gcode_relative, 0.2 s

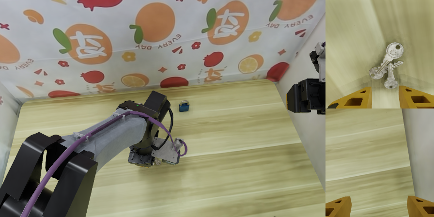R 265 -319 248, 41 -6 -91, -15 -99 0, 54. L 272 58 24, 6 -1 -100, -96 27 -6, 23. Camera 1 39 695, 54 -6 -84, -11 -99 0

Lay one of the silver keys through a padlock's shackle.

T1 G91 G1 X0.0 Y0.0 Z0.0 A0.0 B0.0 C0.0 S54.7
T2 G91 G1 X-0.4 Y0.4 Z-0.5 A0.0 B0.0 C0.0 S22.7
